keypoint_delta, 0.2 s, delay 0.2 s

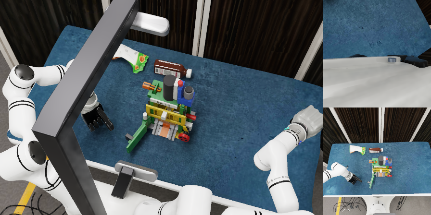R 444 1229 645, -19 90 38, 75 -12 65, 33, tips -14 74 140, -26 124 139, -27 81 80, -45 84 77, -63 89 72. L -192 1424 727, 75 39 -53, -21 91 36, 47, tips 12 71 142, 25 134 141, 30 85 81, 49 88 78, 67 93 74. Camera 1502, 0 87 50, 100 0 0

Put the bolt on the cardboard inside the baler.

R525511497508504495516515469m500500500l500500500 L455457514470544536476556493t500501500i500500500r500500500
